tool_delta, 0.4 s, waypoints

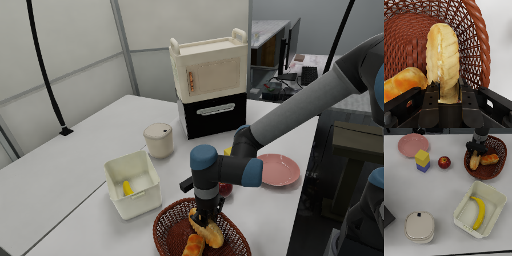R -11 693 504, 0 100 0, 78 0 62, 22. Camera 758, -5 53 85, 100 10 0

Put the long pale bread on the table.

R500500417499500500478
